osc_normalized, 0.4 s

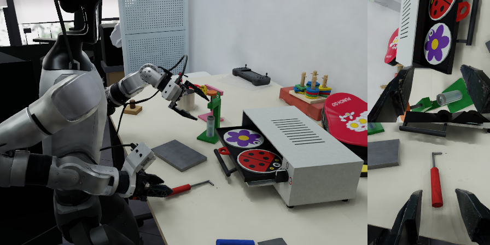R 161 -136 37, 89 19 -42, 21 -98 -1, 41. L 324 51 140, 67 -54 -50, -61 -1 -80, 59. Camera -17 -776 510, 30 85 -42, 94 -33 0

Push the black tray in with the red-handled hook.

[0.077, 0.018, -0.073, 0.000, 0.000, 0.000, 0.02, -0.099, 0.318, 0.079, -0.016, -0.165, 0.101, -0.46]
